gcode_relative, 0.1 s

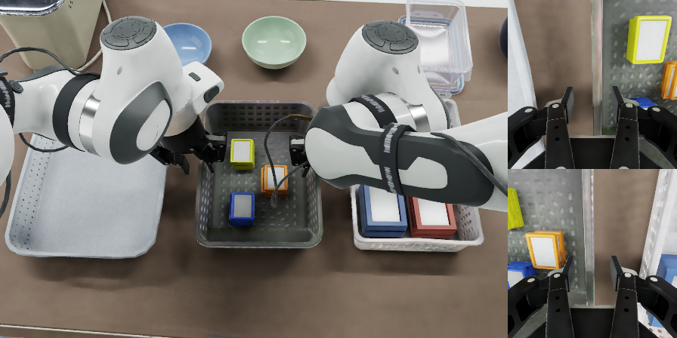R 452 -76 60, -1 15 -99, 6 -99 -15, 46. L 445 137 61, 1 -15 -99, 5 -99 15, 45. Camera 11 -2 858, 48 4 -88, 8 -100 -1

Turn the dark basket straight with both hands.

T1 G91 G1 X0.2 Y-3.5 Z16.5 A0.0 B0.0 C0.0 S45.8
T2 G91 G1 X-0.2 Y3.4 Z16.0 A0.0 B0.0 C0.0 S45.8
